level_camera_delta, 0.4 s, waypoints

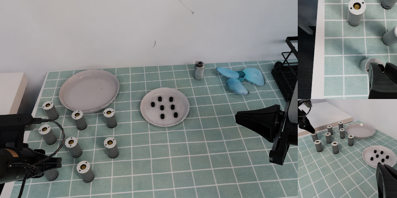R 157 373 284, -81 32 49, 52 1 85, 0. L -265 491 268, 0 87 50, 100 -1 2, 11. Camera 566, -4 74 67, 100 5 0

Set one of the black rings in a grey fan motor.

R500500500 L500508498498500500494
